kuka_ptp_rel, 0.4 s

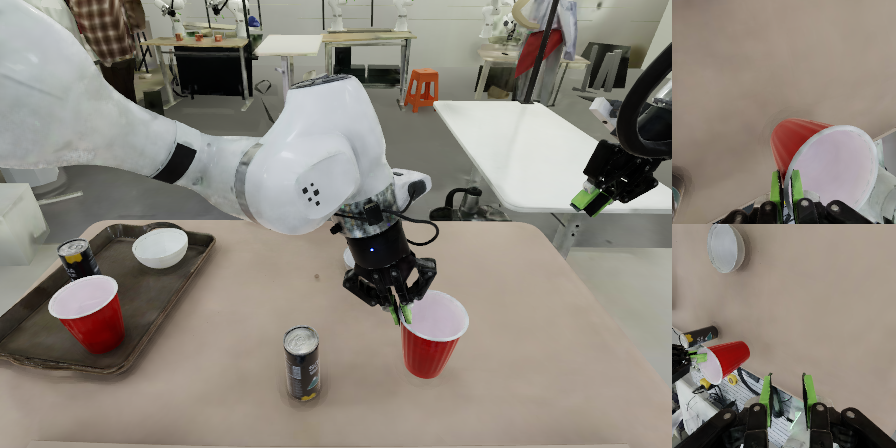R joints 11 -11 -29 -116 23 91 -29, 454 -447 251, -9 53 -84, 14 -83 -54, 30. L joints -33 5 -25 -119 -16 137 -36, 308 -132 149, -6 -33 -94, -16 -93 33, 8. Camera -90 -35 569, 83 0 -55, 0 -100 1

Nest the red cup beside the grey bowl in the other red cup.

R: GRIP(30.3)
L: PTP_REL {A1 1.84, A2 -7.72, A3 1.94, A4 -2.33, A5 -3.95, A6 -5.95, A7 4.45}
L: GRIP(7.6)
